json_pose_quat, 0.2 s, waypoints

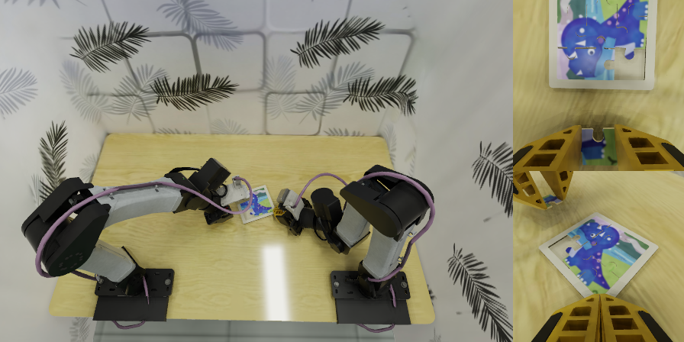R 206 -71 16, 37 80 -47, 91 -42 0, 0. L 205 80 35, 17 -35 -92, -92 -39 -2, 26. Camera -123 -16 866, 48 1 -88, 1 -100 0
{"right": {"position": [0.206, -0.071, 0.016], "rotation": [0.278, -0.723, -0.463, -0.431], "gripper": 0.000}, "left": {"position": [0.205, 0.080, 0.035], "rotation": [0.100, 0.817, -0.543, 0.170], "gripper": 0.026}}

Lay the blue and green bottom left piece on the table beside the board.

{"right": {"position": [0.196, -0.080, -0.002], "rotation": [0.269, -0.746, -0.464, -0.395]}, "left": {"position": [0.199, 0.085, 0.023], "rotation": [0.106, 0.813, -0.550, 0.162], "gripper": 0.022}}
